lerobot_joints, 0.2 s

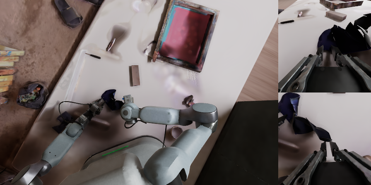R joints -44 42 -43 108 117 -15 69, 217 -172 93, -1 -1 -100, -19 -98 1, 13. L joints 47 -61 44 -59 -28 -18 8, 360 -14 15, 43 -74 -53, -87 -50 -1, 25. Camera 236 -222 1321, 6 -3 -100, -37 -93 0
{"right_j1.pos": -43.7, "right_j2.pos": 41.6, "right_j3.pos": -42.7, "right_j4.pos": 108.2, "right_j5.pos": 117.0, "right_j6.pos": -14.7, "right_j7.pos": 68.8, "right_grip.pos": 13, "left_j1.pos": 47.4, "left_j2.pos": -60.6, "left_j3.pos": 44.4, "left_j4.pos": -59.5, "left_j5.pos": -27.6, "left_j6.pos": -18.4, "left_j7.pos": 7.7, "left_grip.pos": 25}

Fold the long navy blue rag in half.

{"right_j1.pos": -38.2, "right_j2.pos": 43.7, "right_j3.pos": -42.2, "right_j4.pos": 109.7, "right_j5.pos": 120.1, "right_j6.pos": -21.8, "right_j7.pos": 73.0, "right_grip.pos": 0, "left_j1.pos": 47.4, "left_j2.pos": -60.6, "left_j3.pos": 44.4, "left_j4.pos": -59.5, "left_j5.pos": -27.6, "left_j6.pos": -18.4, "left_j7.pos": 7.7, "left_grip.pos": 24}
